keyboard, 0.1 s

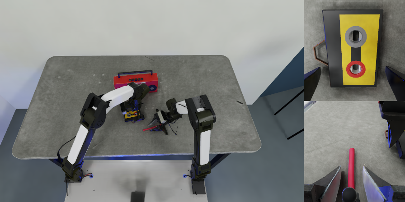R 19 971 462, -81 52 -26, -30 1 95, 29. L -64 966 550, -1 100 -1, -25 0 97, 88. Camera 981, 2 83 56, 100 -3 0

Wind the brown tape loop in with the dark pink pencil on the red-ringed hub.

R> a1 r5 j1 x1
